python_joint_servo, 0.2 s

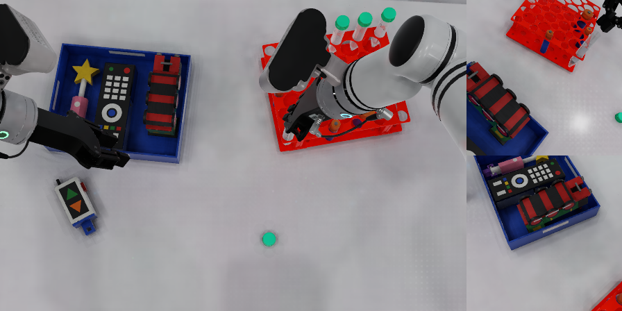R joints 109 93 -57 54 45 41 -78, 450 -53 144, 17 29 -94, 87 -50 1, 8. L joints -85 -87 95 -42 95 89 -84, 392 190 172, -1 -58 -81, -78 -51 38, 32. Camera 172 31 932, 27 0 -96, 0 -100 0
right.servo_j([1.904, 1.631, -0.989, 0.947, 0.782, 0.716, -1.366])
right.gripper.move(0.008)
left.servo_j([-1.490, -1.525, 1.661, -0.732, 1.658, 1.562, -1.459])
left.gripper.move(0.032)

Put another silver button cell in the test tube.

right.servo_j([1.905, 1.631, -0.988, 0.952, 0.782, 0.711, -1.367])
right.gripper.move(0.000)
left.servo_j([-1.491, -1.525, 1.661, -0.732, 1.658, 1.562, -1.458])
